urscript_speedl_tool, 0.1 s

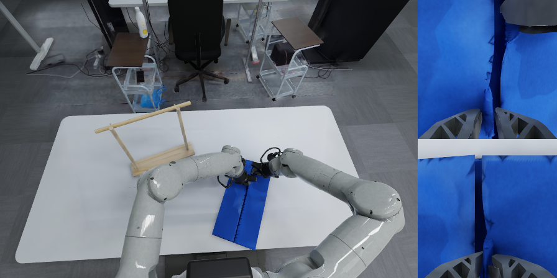R 226 996 336, -40 91 14, 86 42 -30, 9. L 178 995 281, 40 91 -14, 86 -42 -29, 9. Camera 1033, 0 88 47, 100 0 0

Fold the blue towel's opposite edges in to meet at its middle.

speedl(in_tool([0.000, 0.000, 0.000, 0.00, 0.00, 0.00]), a=5) # right
rq_move(255) # right
speedl(in_tool([0.002, 0.000, 0.004, 0.00, 0.00, 0.00]), a=5) # left
rq_move(255) # left
